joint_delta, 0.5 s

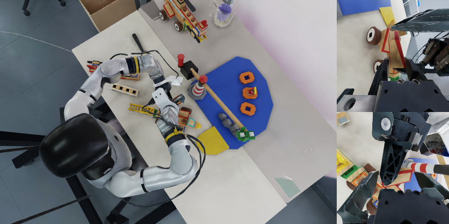R joints -108 -45 100 -15 80 43 -6, 311 3 111, 44 34 -83, 90 -13 42, 81. L joints -80 37 -75 44 -87 58 -60, 298 1 103, -18 -87 -46, -47 -33 82, 31. Camera 177 -135 900, 11 15 -98, 78 -63 0

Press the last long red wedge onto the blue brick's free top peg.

R500500500500500501498449 L500500500499501500500469
